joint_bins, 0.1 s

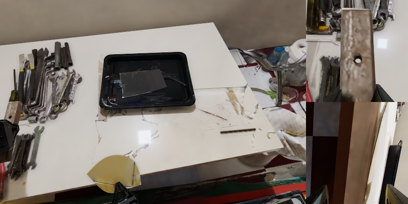R joints 93 129 64 3 65 -32, 130 102 -2, 89 25 -37, 35 13 93, 55. L joints 10 63 51 -39 6 7, 303 353 170, 63 0 -78, 0 -100 0, 30. Camera 48 28 614, 52 -10 -85, -18 -98 1

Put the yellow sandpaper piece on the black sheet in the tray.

128 128 129 126 128 129 141 128 128 128 128 128 128 0
